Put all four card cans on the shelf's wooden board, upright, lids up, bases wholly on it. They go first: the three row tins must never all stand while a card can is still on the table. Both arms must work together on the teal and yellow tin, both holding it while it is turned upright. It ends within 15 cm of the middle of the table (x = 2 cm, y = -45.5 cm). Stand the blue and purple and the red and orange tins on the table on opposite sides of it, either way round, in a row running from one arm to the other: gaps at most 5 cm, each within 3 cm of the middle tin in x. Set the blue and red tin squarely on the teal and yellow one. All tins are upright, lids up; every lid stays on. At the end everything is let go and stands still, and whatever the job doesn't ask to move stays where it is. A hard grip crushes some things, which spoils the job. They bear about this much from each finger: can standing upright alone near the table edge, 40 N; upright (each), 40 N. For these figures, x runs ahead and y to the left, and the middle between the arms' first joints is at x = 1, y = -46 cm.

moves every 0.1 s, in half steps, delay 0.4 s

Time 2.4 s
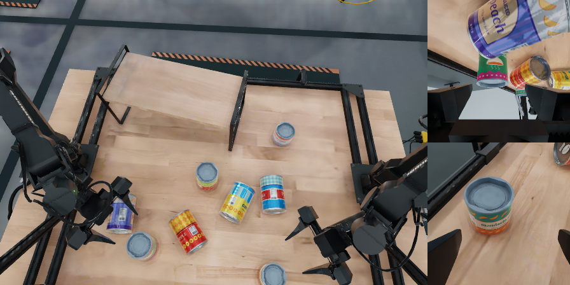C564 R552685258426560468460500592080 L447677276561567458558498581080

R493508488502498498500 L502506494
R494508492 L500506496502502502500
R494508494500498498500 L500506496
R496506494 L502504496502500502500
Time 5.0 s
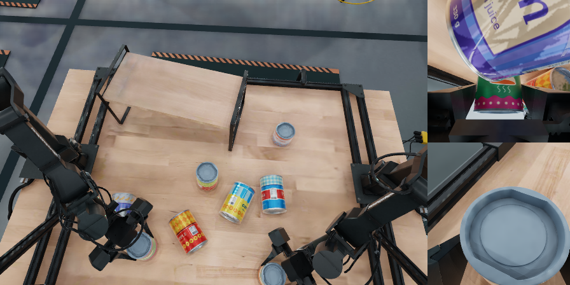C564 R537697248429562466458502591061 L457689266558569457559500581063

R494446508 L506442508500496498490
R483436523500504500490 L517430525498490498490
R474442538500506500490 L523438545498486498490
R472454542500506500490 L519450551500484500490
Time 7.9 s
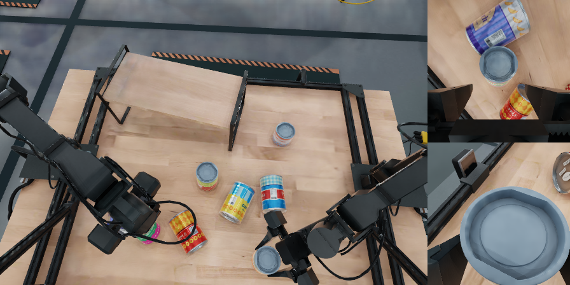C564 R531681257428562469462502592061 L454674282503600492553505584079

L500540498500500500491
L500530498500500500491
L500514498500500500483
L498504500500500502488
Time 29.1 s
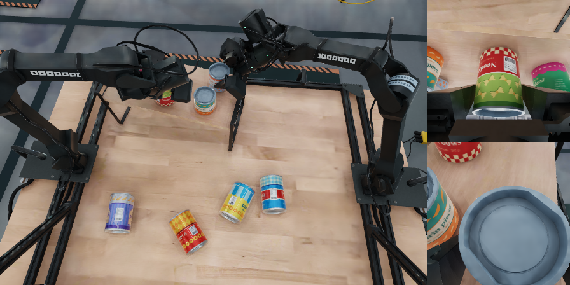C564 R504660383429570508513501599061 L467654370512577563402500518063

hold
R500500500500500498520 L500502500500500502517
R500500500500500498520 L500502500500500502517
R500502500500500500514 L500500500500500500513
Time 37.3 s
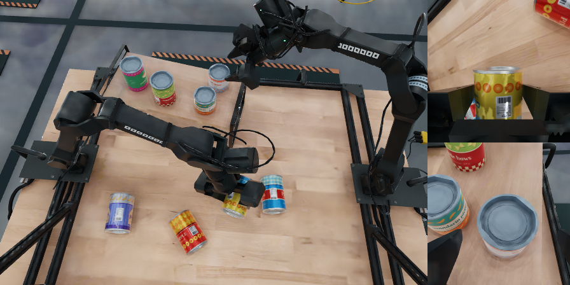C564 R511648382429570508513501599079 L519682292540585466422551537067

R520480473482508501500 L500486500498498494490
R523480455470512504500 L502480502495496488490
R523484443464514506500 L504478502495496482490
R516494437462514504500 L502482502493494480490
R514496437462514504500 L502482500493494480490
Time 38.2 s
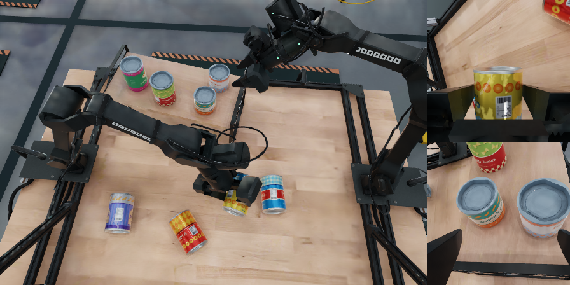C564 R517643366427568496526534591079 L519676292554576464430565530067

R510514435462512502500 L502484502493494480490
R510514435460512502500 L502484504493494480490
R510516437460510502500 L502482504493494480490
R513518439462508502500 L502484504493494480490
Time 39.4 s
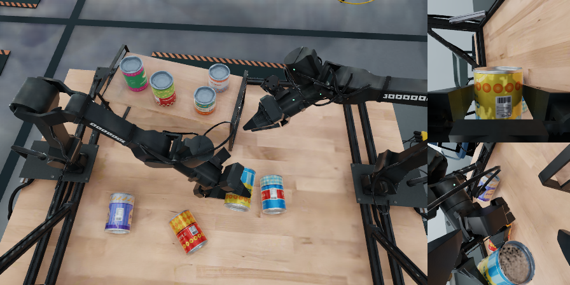C564 R524652330420550467539585535079 L520668293582544464458590513067

R512512469478504501500 L500492502495498490490
R514516469476504499500 L500492502497498488490
R511512479484502499500 L500494500498498492490
R507508484488500499500 L500496502498496494490
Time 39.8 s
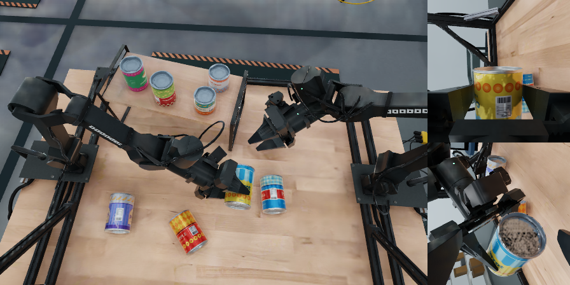C564 R528655321419542460540590514079 L520666294588533466467594508067

R507506486488502499500
R507506486490502501500 L500498502498498496490
R505506488492500500500 L500496500
R505506490494500500500 L500498502498500496490
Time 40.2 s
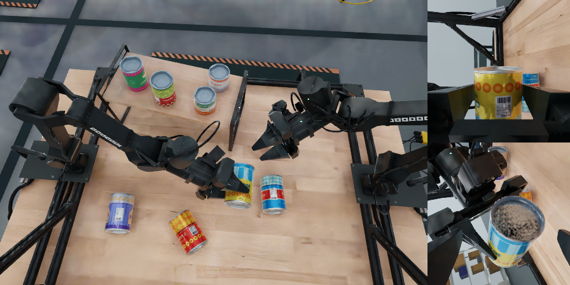C564 R530657317418538457541591503079 L520664294590528467472596506067

R503504490492500498500 L500498502500500496490
R503504490492500498500 L498500502500498496490
R505504490494500500500 L500498500
R504504494496502500500 L500498500
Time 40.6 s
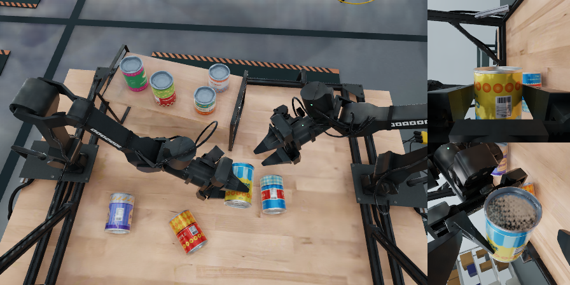C564 R531658315418536456541591498079 L520664294591526467474597505067

R502502496
hold
hold
hold
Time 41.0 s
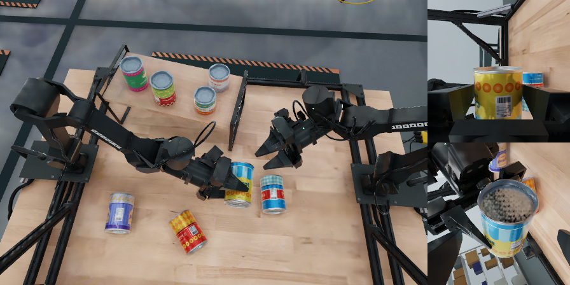C564 R531659313417534455541591494079 L520664294592524468476597505067

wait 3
R488506493
R471512484
R455518477
R446518473
R450516475
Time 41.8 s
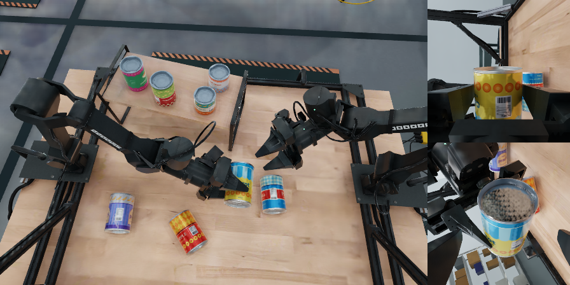C564 R530660312418534455541591494079 L520664294592524468476597505067

R457514478
R469512486 L502502502500500498490
R477508489
R488504495498500500477
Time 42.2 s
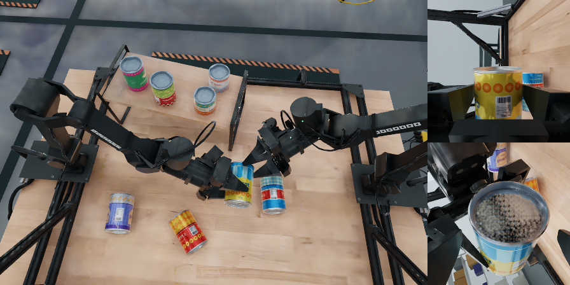C564 R520663307418534455541591494079 L520664294592524468476597505067

R496500498498500500477
R500498498500500500487
R500500500500500500490
R498498500500500500490
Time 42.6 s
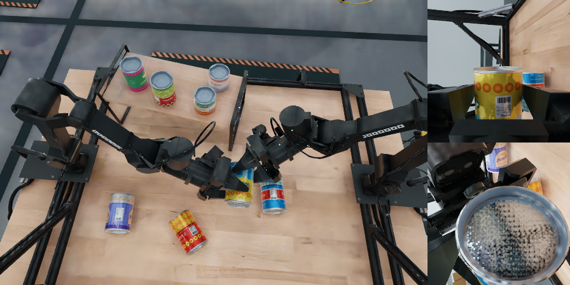C564 R517665305418534455541591493070 L520664294592523468477597504067

R500500500500500500490
R495498510510500499490 L495502510510500499490
R491498519522500499490 L491506519520498499490
R488500527532500496490 L488512529532498496490
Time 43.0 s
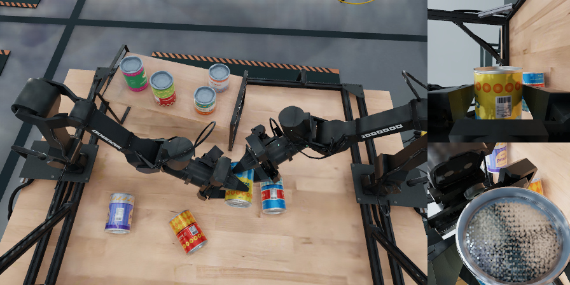C564 R517665305418534455542591493067 L520663294592523468477597504067

R486502531536500496490 L486518533538498496490
R484502533540500496490 L486518535540498496490
R486504531540500496490 L486518533540496496490
R486504527540500496490 L486520533540496496490
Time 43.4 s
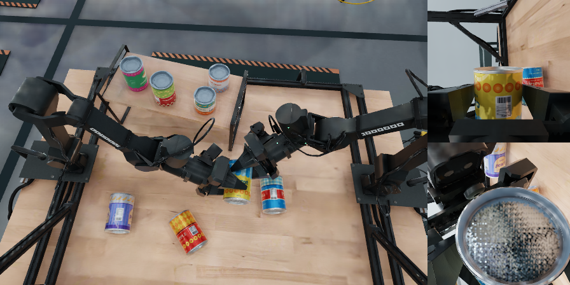C564 R515665308418541459543590504067 L519665297592526471478596516067

R488508527540500494490 L488522531540498498490
R487508523540500494490 L488524529540498498490
R487510523538500496490 L490524529538498496490
R489512521538500496490 L490526527538498496490
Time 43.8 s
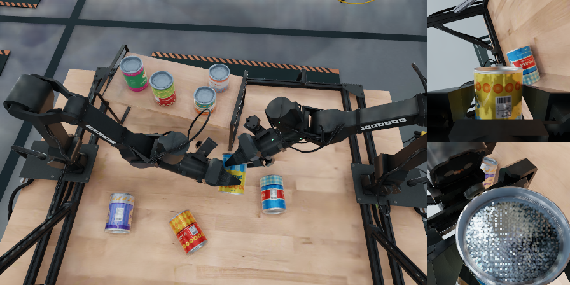C564 R512666315420553472545584529067 L516668305593529480481589541067

R489514519540500496490 L492524527540496496490
R491514517540500496490 L491526523540498498490
R493516512540500496490 L491528523540498496490
R493518512540502496490 L493530522540498496490
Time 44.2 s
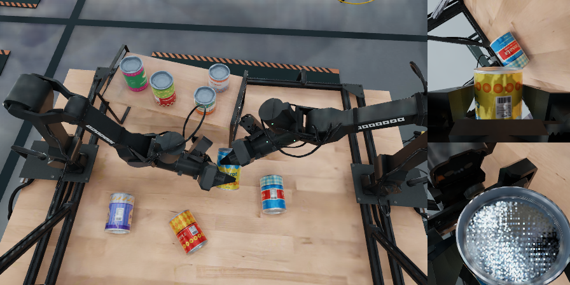C564 R510668320422562489548570553067 L514673311594531489484573566067

R492520508540502494490 L493526520540498496490
R492520508540500494490 L495526518538498496490
R494522506538500496490 L495530516538498498490
R496526502538500496490 L497530516540496496490
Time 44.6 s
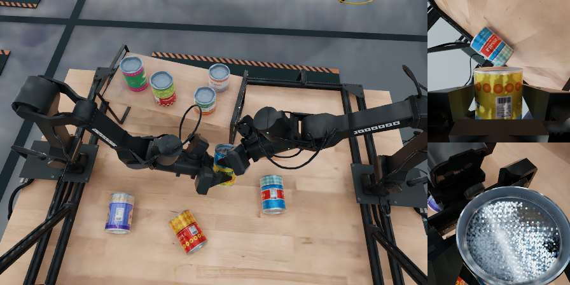C564 R508671323424565504549554568067 L512678315595530497485555582067

R496526500540500494490 L497530514540498496490
R498526502540500494490 L497530514540498496490
R498528500538502496490 L497528512538498496490
R498518498524500497490 L498518506524498499490
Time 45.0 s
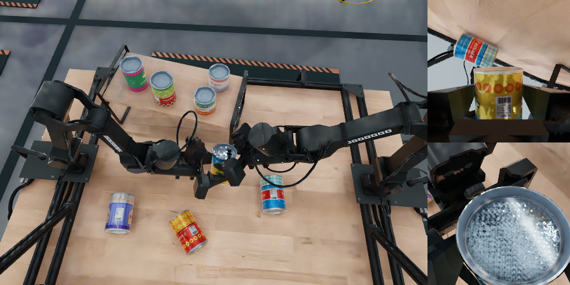C564 R507675324426564521550532580067 L511683319596527505486532594067

R500516498516500497490 L498516504516498499490
R500518498514500497490 L500516504514498499490
R500520498516500497490 L500518504516500499490
R500510498510500499490 L500510502510500499490
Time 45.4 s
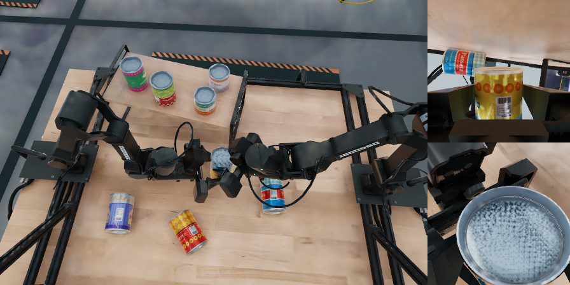C564 R506680324428558537551509586067 L511689321597522512486508599067

R502508498 L500508500
R502510498 L500510500
R500512498 L500510500
R500512502 L500510500
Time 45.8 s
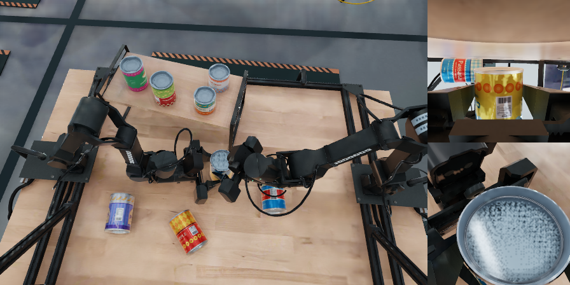C564 R506682324428556541550502586067 L511691322597520514486500599067

R500510500 L500512500
R502510500 L500508500
R502508500 L500504500
hold
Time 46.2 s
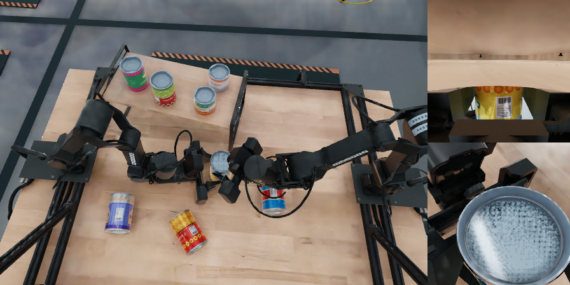C564 R506684324428556541550502586067 L511693322597520514486500599067

hold
hold
R502502500500500498514 L500500500500500500514
R500500500500500498514 L500500500500500500514
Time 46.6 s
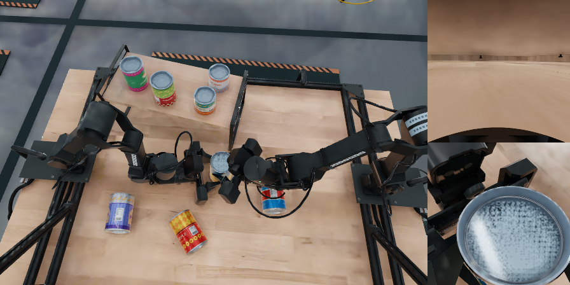C564 R506685324428556541550502586067 L511694322597520514486500599067

R500500500502500500510 L500500500502500500511
hold
hold
hold
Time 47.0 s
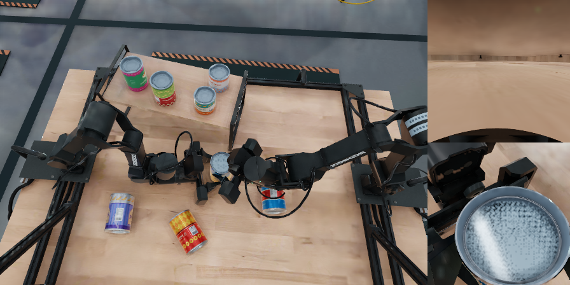C564 R507685324429557541550501586078 L511694322597520514486500599078

hold
R512484493 L486486497
R525472487 L470472496
R533440482 L462442494
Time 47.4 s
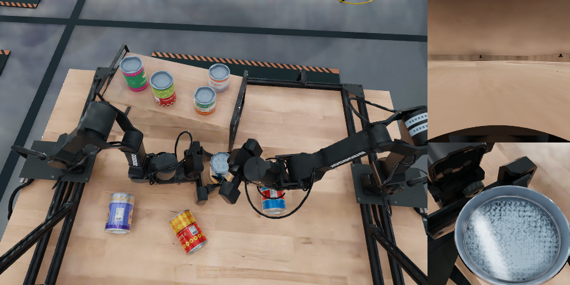C564 R506685324428556541551501586079 L511694322597520514486499599079

R537420480 L460422496
R535442482490506495500 L453438491506512508500
R531478486479514491500 L445464487513524513500
R530500492475520487500 L447482483517532517500
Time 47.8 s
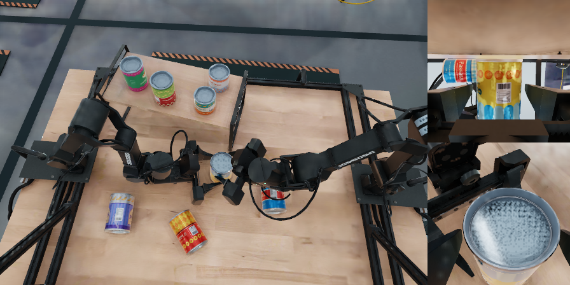C564 R511677321428556541550500587079 L505685321597520514486499599079

R527500490475520487500 L451488483519534519500
R529504488475518487500 L453490481519534517500
R529504490475520489500 L453494481519534517500
R530506492477520487500 L451496479517534517500
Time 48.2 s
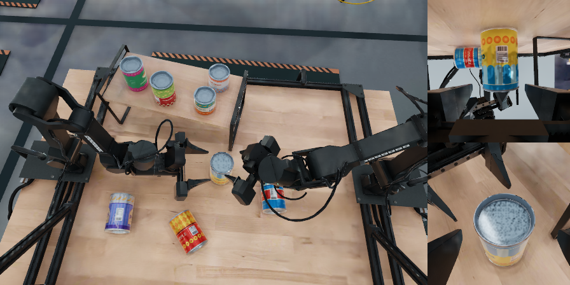C564 R517672319435564541558506581079 L497678319597526503499492600079

R527506490477520487500 L451496479517534517500
R527506490475520487500 L449500477519534517500
R527508490475520487500 L449498477519536515500
R527510490475520487500 L447498477517536515500
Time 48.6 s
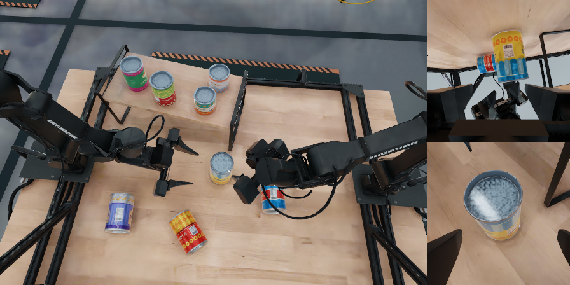C564 R523673317447576538570514570079 L488676316591538484524481595079

R527508488477520487500 L447500479517534515500
R529506488477520485500 L445500479519534515500
R527506488475522485500 L443500479517536515500
R527508488475522487500 L441500479517536515500
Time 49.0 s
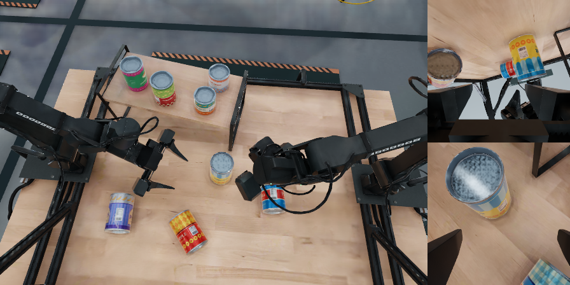C564 R530675314461587530581517556079 L476675311579552467551474582079

R527508486477520487500 L439498480517536515500
R527506486477520485500 L437500482517534515500
R525506487477520485500 L437500484517536515500
R525508487477522487500 L437502486517536517500
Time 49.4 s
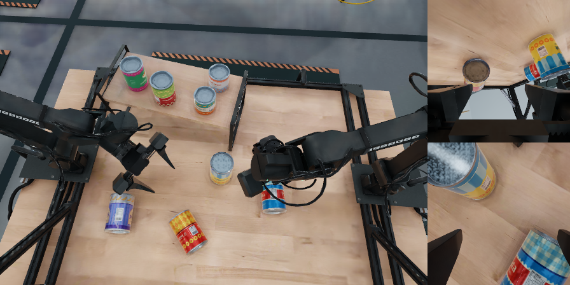C564 R535676312474594520590517540079 L465674307563564456572472563079

R523506487477522487500 L437502488515536515500
R523506487477520485500 L437508488515536515500
R523508489477520485500 L441512489515534515500
R514504491486512493500 L465508492508522508500
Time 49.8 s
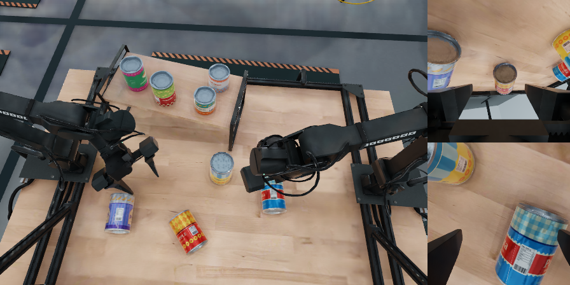C564 R540677310484598510596513526079 L454674304546574451587475543079

R510506493488512493500 L474510496508518506500
R510508493487512491500 L472514494508520508500
R510506491487512491500 L470514494509522510500
R506504496492508496500 L482510497506514506500
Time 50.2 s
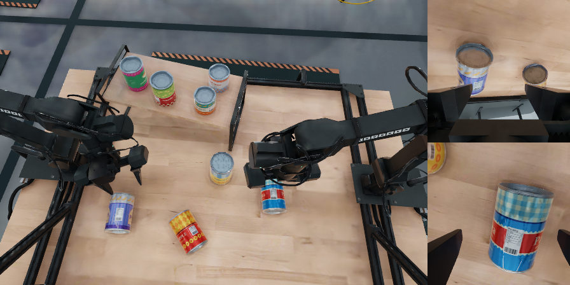C564 R544679307493600497599507511079 L444675302528581449596480520079

R504506498494506498500 L490510497504510504500
R504508498494504496500 L492512494504508504500
R504506496496504496500 L492512494502508504500
R502506498496504496500 L494510494502508502500
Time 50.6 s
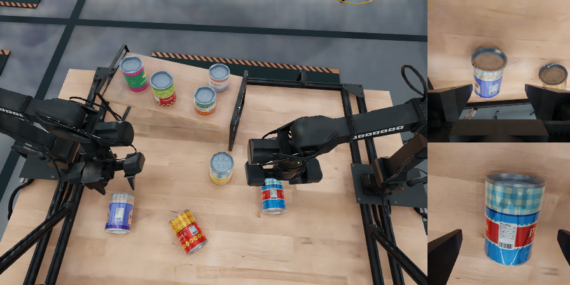C564 R546680306498599490600503503079 L439678301517585450598484507079

R502506498 L494510496502506502500
R502504498496504498500 L494510496502506502500
R504504498 L494510498502506502500
R502504498496504498500 L494508496502506502500
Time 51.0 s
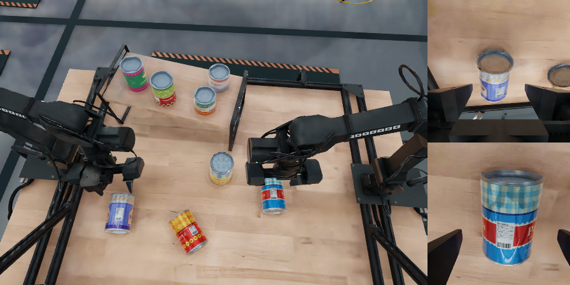C564 R547681305499599487600501501079 L438680300513586451599486502079

R502504498 L496506496
hold
hold
hold
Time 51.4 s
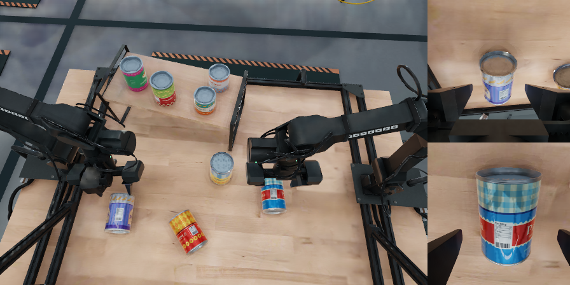C564 R547682305500599485600499499079 L436681299510587452599487498079

hold
R500516496 L502514494
R500532494 L505526486
R498546494 L507540476
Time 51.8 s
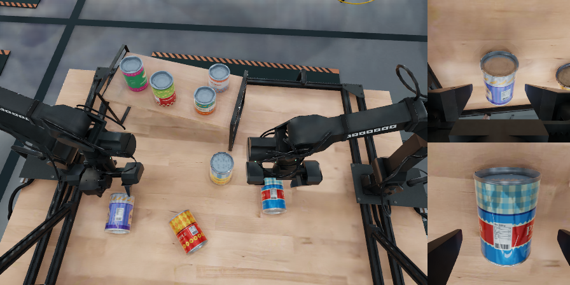C564 R547682305501599484600499498079 L436682299510587452599487497079

R498554492 L508546471
R500550492 L507544476
R500542494 L505538480
R498530496500498500495 L503526486500500500495
R498522498502498500495 L501518490500500500495
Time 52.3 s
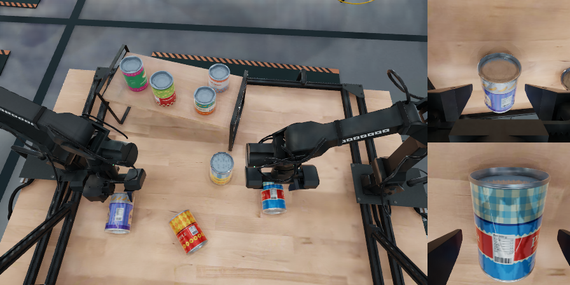C564 R547692303501599484600499498079 L437690295510587452599487497079

R500510498500500502479 L500510496500500500479
R500502498500500500482 L500504498500500502481
R500500500500500500489 L500500500500500502488
R498500500500500500490 L500500500500500500491
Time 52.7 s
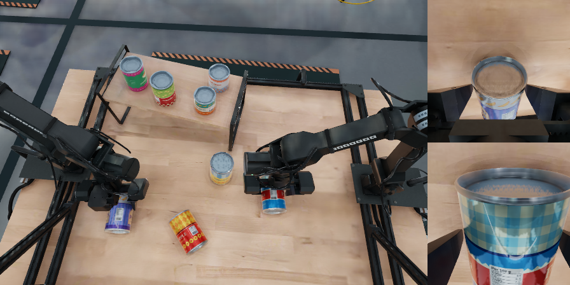C564 R547697303501599484600499498075 L438695292510588453599487497075

R502502500500500500490 L500500500500500500491
R498498500500500502490 L498500500500500500491
R498476500502498502490 L500478502502502498490
R498452502506498502490 L502454504
